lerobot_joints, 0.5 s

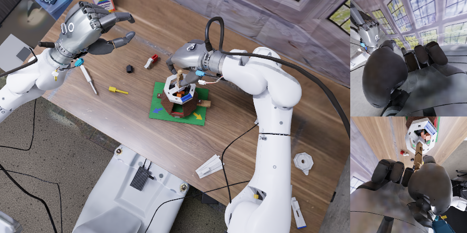R joints 17 -32 -62 -61 -2 54 55, 569 -8 298, -14 8 -99, -52 -86 0, 27, tips -36 -148 237, -34 -182 238, -13 -152 139, 9 -147 136, 26 -157 126. L joints 52 52 9 -118 38 -10 26, 566 124 467, 74 -62 -26, 38 7 92, 23, tips -35 142 237, -34 174 236, -12 143 142, 9 141 144, 23 151 131. Camera 318 -134 956, 20 11 -97, 48 -88 0
{"right_j1.pos": 17.4, "right_j2.pos": -31.9, "right_j3.pos": -62.3, "right_j4.pos": -61.2, "right_j5.pos": -1.7, "right_j6.pos": 53.9, "right_j7.pos": 54.9, "right_grip.pos": 29, "right_thumb_x.pos": -36.5, "right_thumb_y.pos": -147.9, "right_thumb_z.pos": 236.6, "right_index_x.pos": -34.2, "right_index_y.pos": -182.4, "right_index_z.pos": 237.8, "right_middle_x.pos": -13.5, "right_middle_y.pos": -151.8, "right_middle_z.pos": 139.1, "right_ring_x.pos": 8.7, "right_ring_y.pos": -147.2, "right_ring_z.pos": 136.1, "right_little_x.pos": 26.3, "right_little_y.pos": -157.0, "right_little_z.pos": 125.7, "left_j1.pos": 51.7, "left_j2.pos": 51.6, "left_j3.pos": 8.8, "left_j4.pos": -118.1, "left_j5.pos": 38.4, "left_j6.pos": -10.1, "left_j7.pos": 25.5, "left_grip.pos": 25, "left_thumb_x.pos": -34.5, "left_thumb_y.pos": 142.5, "left_thumb_z.pos": 236.7, "left_index_x.pos": -34.3, "left_index_y.pos": 173.9, "left_index_z.pos": 236.5, "left_middle_x.pos": -11.8, "left_middle_y.pos": 143.5, "left_middle_z.pos": 142.3, "left_ring_x.pos": 9.2, "left_ring_y.pos": 141.4, "left_ring_z.pos": 143.8, "left_little_x.pos": 23.3, "left_little_y.pos": 151.0, "left_little_z.pos": 131.4}

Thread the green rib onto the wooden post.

{"right_j1.pos": 10.9, "right_j2.pos": -50.5, "right_j3.pos": -57.4, "right_j4.pos": -95.4, "right_j5.pos": -0.5, "right_j6.pos": 35.8, "right_j7.pos": 55.6, "right_grip.pos": 32, "right_thumb_x.pos": -36.1, "right_thumb_y.pos": -148.6, "right_thumb_z.pos": 236.4, "right_index_x.pos": -33.9, "right_index_y.pos": -181.7, "right_index_z.pos": 237.6, "right_middle_x.pos": -13.5, "right_middle_y.pos": -151.8, "right_middle_z.pos": 139.1, "right_ring_x.pos": 8.7, "right_ring_y.pos": -147.2, "right_ring_z.pos": 136.1, "right_little_x.pos": 26.3, "right_little_y.pos": -157.0, "right_little_z.pos": 125.7, "left_j1.pos": 51.7, "left_j2.pos": 51.6, "left_j3.pos": 8.8, "left_j4.pos": -118.1, "left_j5.pos": 38.4, "left_j6.pos": -10.1, "left_j7.pos": 25.5, "left_grip.pos": 24, "left_thumb_x.pos": -34.9, "left_thumb_y.pos": 141.8, "left_thumb_z.pos": 237.0, "left_index_x.pos": -34.2, "left_index_y.pos": 173.5, "left_index_z.pos": 236.3, "left_middle_x.pos": -11.9, "left_middle_y.pos": 143.5, "left_middle_z.pos": 142.3, "left_ring_x.pos": 9.2, "left_ring_y.pos": 141.4, "left_ring_z.pos": 143.8, "left_little_x.pos": 23.3, "left_little_y.pos": 151.0, "left_little_z.pos": 131.4}
